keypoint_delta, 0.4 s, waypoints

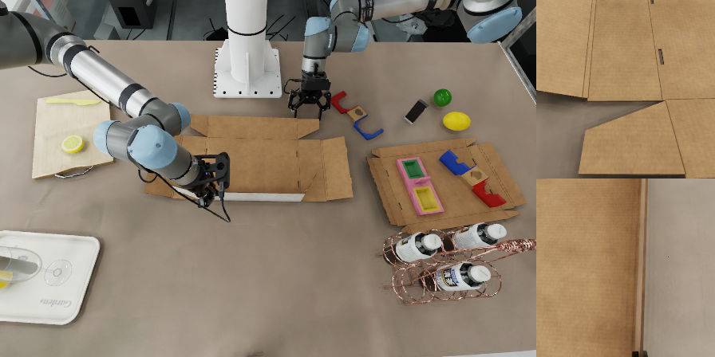R -117 727 299, 25 96 8, 5 7 -100, 4. L 185 786 623, 1 87 -50, -100 1 0, 87. Camera 799, 5 90 43, 100 -5 0

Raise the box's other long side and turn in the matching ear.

R500500500500500496500500505 L499490497505459447496460447
